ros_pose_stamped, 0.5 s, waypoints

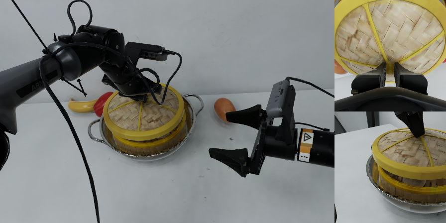R 315 -83 183, 43 87 -25, 89 -45 -1, 98. L 470 105 161, 41 -14 -90, 34 94 1, 13. Camera 9 7 551, 72 5 -70, 1 -100 -7
right_pose: {position: {x: 0.3154, y: -0.0828, z: 0.1830}, orientation: {x: -0.674, y: -0.412, z: -0.520, w: 0.325}}
right_gripper: {position: 0.0982}
left_pose: {position: {x: 0.4703, y: 0.1051, z: 0.1608}, orientation: {x: 0.167, y: 0.960, z: -0.033, w: 0.221}}
left_gripper: {position: 0.0133}

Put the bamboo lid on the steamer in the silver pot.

right_pose: {position: {x: 0.3154, y: -0.0828, z: 0.1833}, orientation: {x: -0.674, y: -0.414, z: -0.518, w: 0.326}}
right_gripper: {position: 0.0984}
left_pose: {position: {x: 0.4717, y: 0.1038, z: 0.1604}, orientation: {x: 0.170, y: 0.959, z: -0.041, w: 0.222}}
left_gripper: {position: 0.0000}
